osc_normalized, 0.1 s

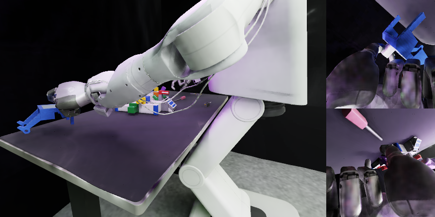R 429 -267 71, 8 50 -86, -100 5 -6, 36, tips -41 -72 200, -38 -116 199, -18 -75 99, 1 -78 90, 19 -87 80. L 557 442 115, 83 -24 -50, 31 95 6, 17, tips -41 83 194, -40 109 195, -17 75 101, 3 76 93, 21 82 84. Camera -30 775 243, 47 -85 -26, -88 -48 0

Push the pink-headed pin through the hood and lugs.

[-0.042, -0.098, -0.048, -0.022, 0.032, -0.051, 0.19, 0.000, 0.000, 0.000, 0.000, 0.000, 0.000, 0.000, 0.000, 0.000, 0.000, 0.000, 0.000, 0.000, 0.000, 0.000, 0.000, 0.000, 0.000, 0.000, 0.000, 0.000, 0.86, 0.000, 0.000, 0.000, 0.000, 0.000, 0.000, 0.000, 0.000, 0.000, 0.000, 0.000, 0.000, 0.000, 0.000, 0.000]
